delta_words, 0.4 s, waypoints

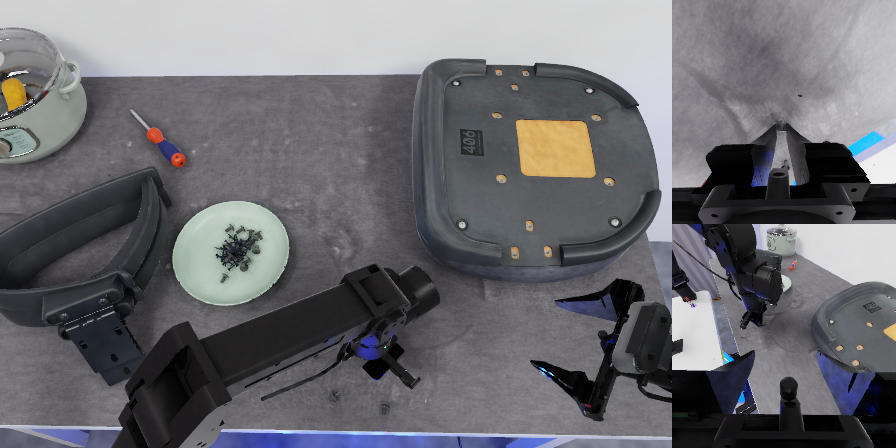R 261 667 213, -70 57 43, 52 -1 86, 87. L 31 834 232, 0 100 0, 70 0 -72, 13. Camera 850, -2 87 49, 100 2 0

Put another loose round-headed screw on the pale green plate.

R right 0 cw 1 open 1 L left 22 up 41 away 18 tipaway 0 close 13
